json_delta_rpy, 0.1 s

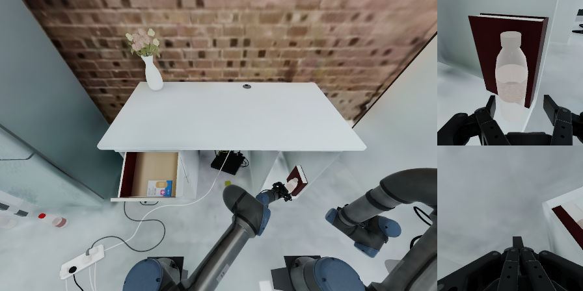R 330 -692 -478, 52 -3 -85, 34 92 17, 0. L 505 -441 -554, 43 -80 -42, -88 -47 -1, 70. Camera 3 74 529, 65 -1 -76, -1 -100 0

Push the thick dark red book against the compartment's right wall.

{"left": {"position": {"x": -20.9, "y": 7.0, "z": 6.0}, "rotation": {"roll": -0.2, "pitch": 0.2, "yaw": 1.6}, "grip": 0.80}}
